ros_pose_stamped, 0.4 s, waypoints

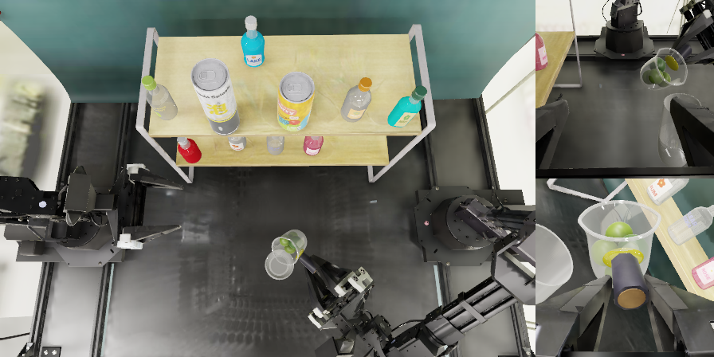R -107 -83 202, 76 63 -15, 52 -45 73, 20. L 1 178 290, 1 -100 -5, -100 -1 1, 68. Camera -117 -4 894, 27 2 -96, 0 -100 -2
right_pose: {position: {x: -0.1069, y: -0.0828, z: 0.2017}, orientation: {x: 0.547, y: 0.524, z: 0.651, w: 0.043}}
right_gripper: {position: 0.0201}
left_pose: {position: {x: 0.0007, y: 0.1779, z: 0.2904}, orientation: {x: 0.518, y: -0.509, z: 0.485, w: 0.487}}
left_gripper: {position: 0.0680}

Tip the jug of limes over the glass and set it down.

right_pose: {position: {x: -0.1069, y: -0.0968, z: 0.2017}, orientation: {x: 0.564, y: 0.502, z: 0.655, w: 0.026}}
right_gripper: {position: 0.0000}
left_pose: {position: {x: 0.0007, y: 0.1778, z: 0.2911}, orientation: {x: 0.518, y: -0.509, z: 0.485, w: 0.488}}
